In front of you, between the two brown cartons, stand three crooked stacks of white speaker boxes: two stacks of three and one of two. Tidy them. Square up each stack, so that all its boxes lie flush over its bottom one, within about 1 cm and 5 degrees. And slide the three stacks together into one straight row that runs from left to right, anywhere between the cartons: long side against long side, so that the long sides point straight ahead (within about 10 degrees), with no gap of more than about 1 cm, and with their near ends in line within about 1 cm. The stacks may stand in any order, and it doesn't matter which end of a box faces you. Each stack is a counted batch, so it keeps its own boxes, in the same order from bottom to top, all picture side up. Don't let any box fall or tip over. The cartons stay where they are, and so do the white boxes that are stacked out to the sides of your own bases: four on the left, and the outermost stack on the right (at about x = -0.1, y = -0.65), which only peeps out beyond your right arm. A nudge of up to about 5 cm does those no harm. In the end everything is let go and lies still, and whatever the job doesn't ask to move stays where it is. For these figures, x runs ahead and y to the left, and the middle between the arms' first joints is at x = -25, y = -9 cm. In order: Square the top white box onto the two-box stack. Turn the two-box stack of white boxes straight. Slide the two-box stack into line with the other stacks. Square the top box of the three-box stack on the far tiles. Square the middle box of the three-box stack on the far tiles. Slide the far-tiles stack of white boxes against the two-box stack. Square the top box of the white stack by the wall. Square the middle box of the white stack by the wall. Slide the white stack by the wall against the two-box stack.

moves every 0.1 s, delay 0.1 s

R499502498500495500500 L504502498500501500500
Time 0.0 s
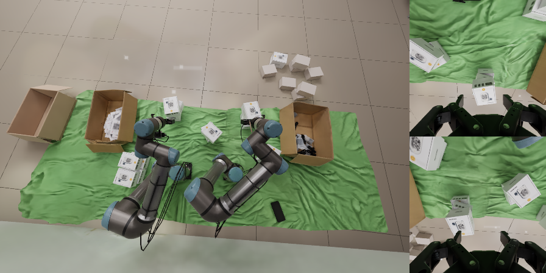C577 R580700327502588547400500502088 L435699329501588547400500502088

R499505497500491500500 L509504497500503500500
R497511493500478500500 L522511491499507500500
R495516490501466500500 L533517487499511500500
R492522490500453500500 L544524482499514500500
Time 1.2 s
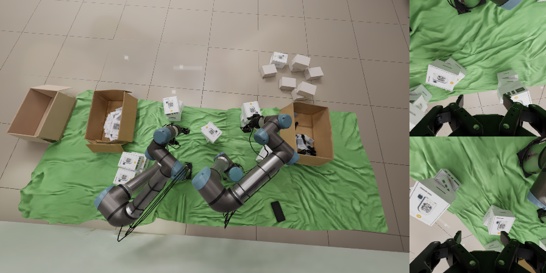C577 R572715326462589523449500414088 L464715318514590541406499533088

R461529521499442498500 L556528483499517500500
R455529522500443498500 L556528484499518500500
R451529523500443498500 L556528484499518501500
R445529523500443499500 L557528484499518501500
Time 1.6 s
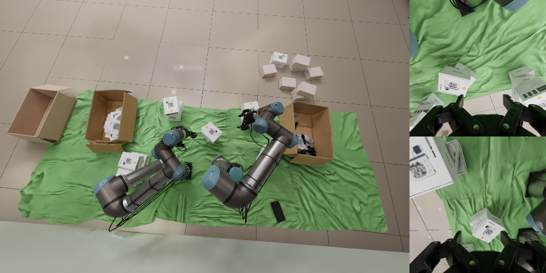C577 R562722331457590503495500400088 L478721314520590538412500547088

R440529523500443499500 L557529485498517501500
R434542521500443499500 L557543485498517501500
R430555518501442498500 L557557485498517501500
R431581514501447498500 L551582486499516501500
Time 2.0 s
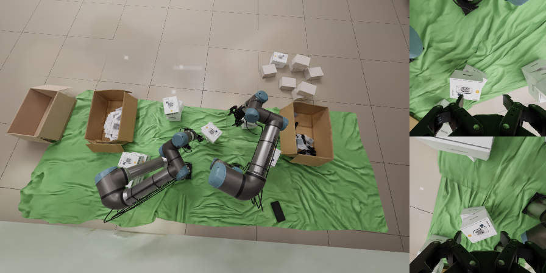C577 R548730337461591483541500409088 L492730310524591534419500559088

R433603510501451499500 L545604487499515501500
R449596506501464499500 L534596491499511501500
R465582504500476499500 L524582494499508500500
R483547502500488500500 L513546498500504500500
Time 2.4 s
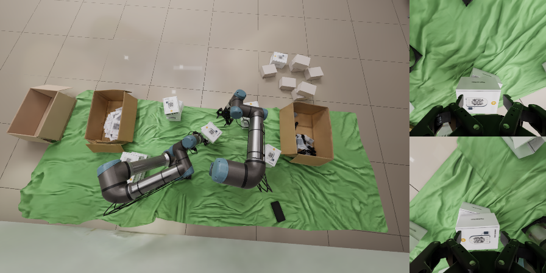C577 R533752340471591471571500430088 L502752308527591530426499568088

R497517501500497500500 L505516500
R502502500
R503496500 L499495501
R503496500 L499495501
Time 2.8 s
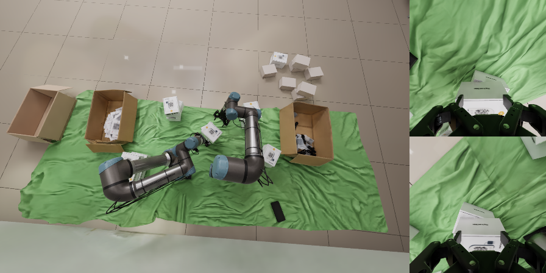C577 R532757340472591470574500433088 L503757307527591530427499569088

R501497500 L500496501
R501498501 L500498501
R500498501
hold
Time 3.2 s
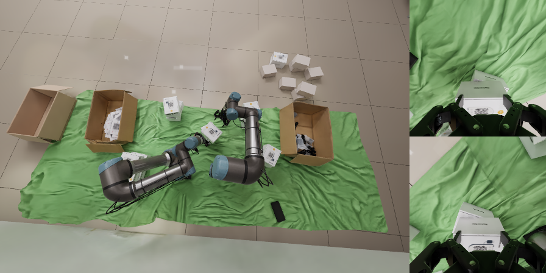C577 R533757340472591470573500432088 L503756307528591530427499569088

hold
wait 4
R500512499 L500511499500499500500
R500523499 L500523499
R499544497 L500543500
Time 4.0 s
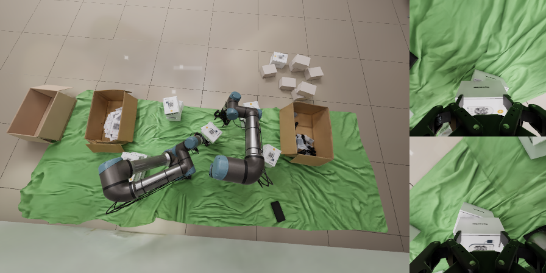C577 R533757340472591471573501432088 L503757308528591530427500569088

R498562494 L500560501
R493557490 L505556507
R489547486 L510547512
R487527485 L511526514
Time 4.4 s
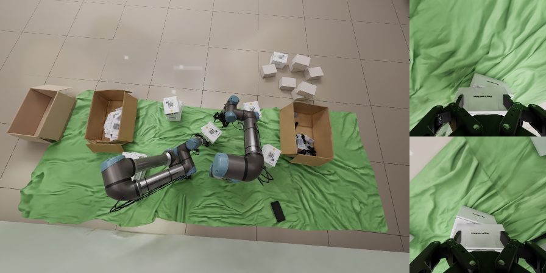C577 R532770339472591471573501432088 L504770309528591530427499568088

R487509485 L512509514
R490499489499503500500 L507498512500502500500
R494493493500505500500 L504492511500504500500
R497494498500515500500 L494492519500515499500
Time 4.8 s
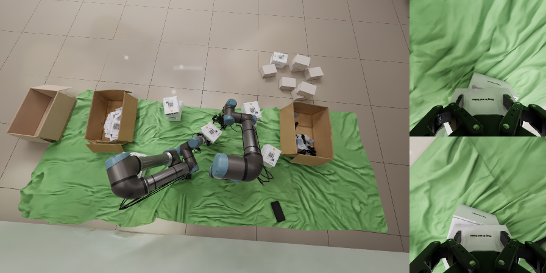C577 R529772336472591471572500431088 L507772312528591530427499569088

R500496501500525500500 L485494528501525499500
R501498503500532500500 L480496536501532499500
R501500504499536500500 L478498541501536498500
R500501502499529500500 L483499532501529499500
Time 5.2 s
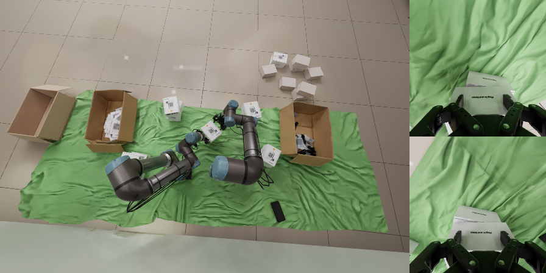C577 R529771337467591477557500418088 L503771318533591523443500582088

R499502501499520500500 L489500522500520500500
R500503500500510500500 L495501510500510500500
R501504500500502500500 L498502501500502500500
R512508505501499499500 L489507492499499502500
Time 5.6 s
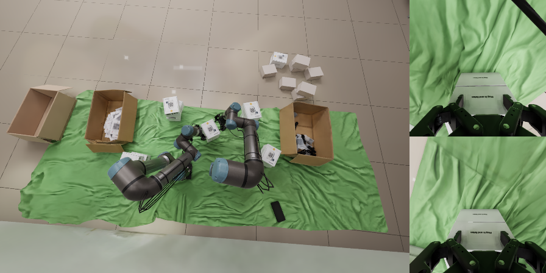C577 R529771337463591483543500410088 L501771323537591518457500590088

R522513510502498497500 L479512486498498504500
R518534508503499493500 L482533488496498508500
R511552504505499490500 L488553492494499511500
R502563499504500492500 L496563497495499509500
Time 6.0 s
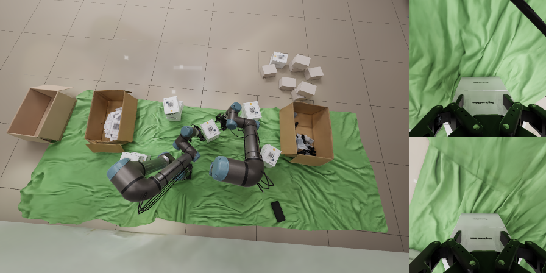C577 R533775339467593484544501410088 L497776321533593517455500589088

R495567495502500495500 L503566500497500505500
R491549493 L507548503
R488530492 L511528505
R489513493 L510512505
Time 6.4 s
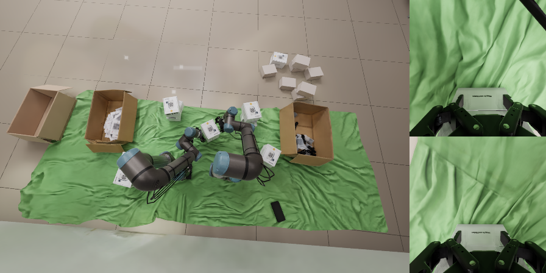C577 R532789339471595486544501410088 L498789321529595514455500589088

R491502494 L508501504
R495499494499503501500 L505497505501503500500
R498498494500506501500 L502497506501507500500
R502499488500516501500 L497499510500517500500
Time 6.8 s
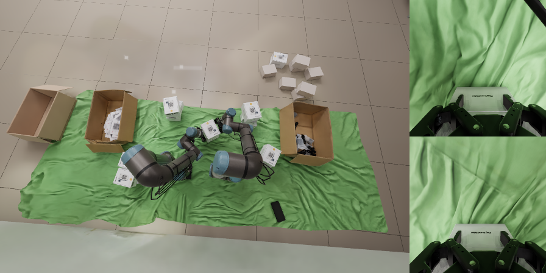C577 R530790337471595486543500410088 L500790322529595514456500590088

R505500484500526500500 L495499515500526499500
R505501479500535500500 L494499520500534499500
R505501476499540500500 L494499523500540499500
R503501477499538501500 L496500522500538499500
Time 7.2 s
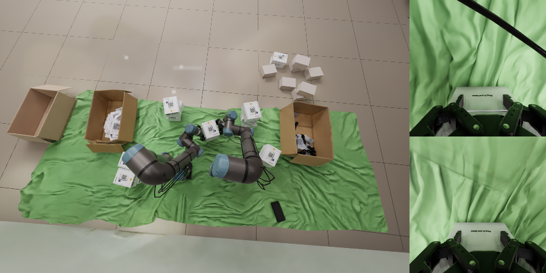C577 R531790334468595493522501403088 L499790326531595508477500597088

R501501479500534501500 L498500520500534499500
R500501485500523501500 L500500513500523500500
R499501491500514500500 L500500507500514500500
R500501495500505500500 L500500502500506500500
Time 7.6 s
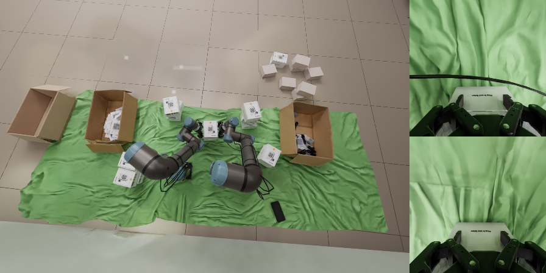C577 R532790330467594502497501400088 L498790330533595500503500600088

R501501498 L499500499500500500500
R511501499 L489500499
R521501499 L479500499
R516501499 L483500499
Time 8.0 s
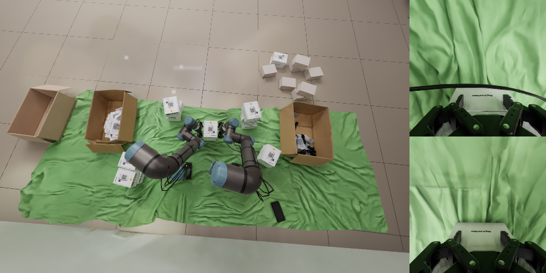C577 R533790329467594502496501400088 L497790330533594499503500600088

R509501499 L490500499
R503501499 L496501498
hold
hold
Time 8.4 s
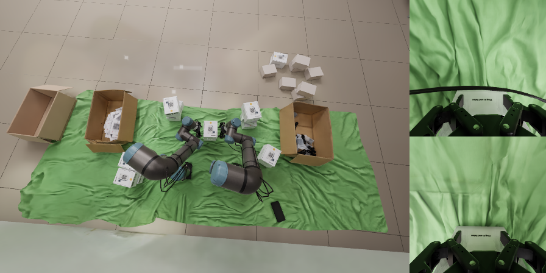C577 R535790329467594502496501400088 L495790330533594500503499600088

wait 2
R514501498 L496490499
R528501496499502500500 L493480499
R539501483499514500500 L491450498
R544501470500525500500 L491423498
R522503452500544500500 L493395497
R499504438500559500500 L495376495
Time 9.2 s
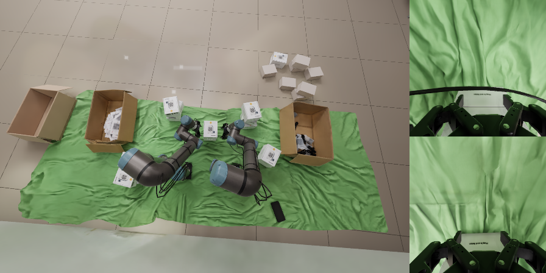C577 R544790324468595506483500401088 L493777330533595499503500600088

R476503433500569499500 L497370496
R462502432499574498500 L497370496
R453500440499572498500 L491388502
R459499455499558499500 L491419503
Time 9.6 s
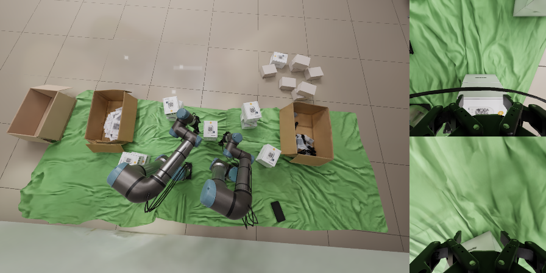C577 R539790309477595520434500425088 L493747330533595499503500600088

R455497461499556499500 L485435508
R462496470500545500500 L487458507
R456496476499545500500 L468477517500498499500
R461497483499537500500 L472488515
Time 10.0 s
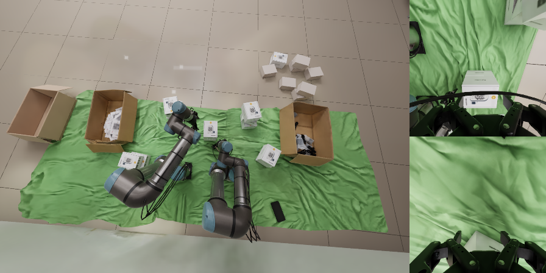C577 R529790301488596527409500459088 L489733331533594500503500600088

R453499486498541500500 L454499524500497499500
R459499491499534500500 L462502520
R460500500497534499500 L445506527500496498500
R461501507495533499500 L431508534500495498500
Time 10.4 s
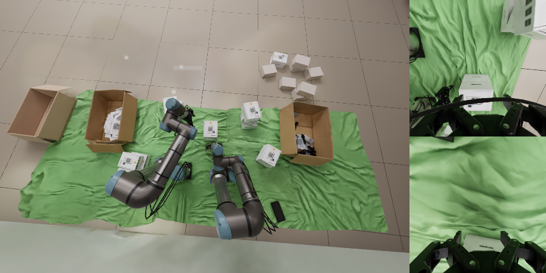C577 R519790298497596527401500489088 L480732336534594500500500600088

R474501519495523499500 L419507540500495497500
R486501528496514500500 L411505543500494497500
R496501531497505500500 L408503545500494497500
R503500533498498500500 L408502545500494497500
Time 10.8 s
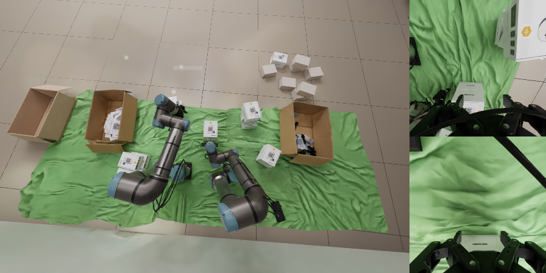C577 R513790302502597523400500507088 L461734346536593502496500600088

R504500528499497500500 L408501545500494498500
R504499522500497500500 L408501545500494498500
R503499523 L408501545500494498500
R502499526 L408501545500494497500
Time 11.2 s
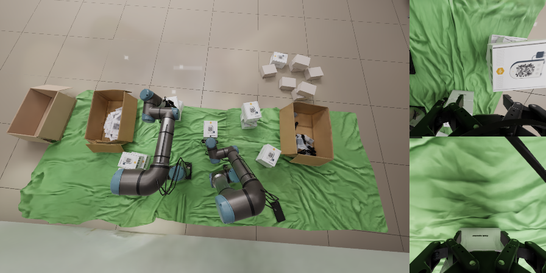C577 R514790308501597523400500504088 L440734358537593504491500600088

R502500541 L408501545500494497500
R502500554 L408500545500494497500
R503500566 L416500542500495498500
R503500574 L424500539500495498500
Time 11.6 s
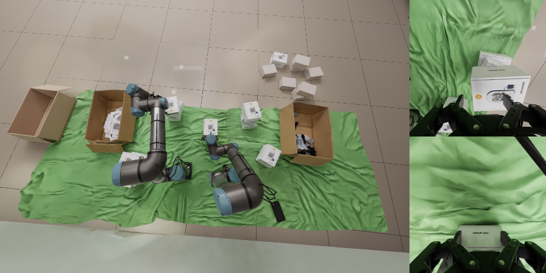C577 R515790318501597523400500504088 L418734369539592506486500599088

R503500576 L445500528500496498500
R503500576 L464499519
R502500574 L483499509
R502500573 L497499502500500500500
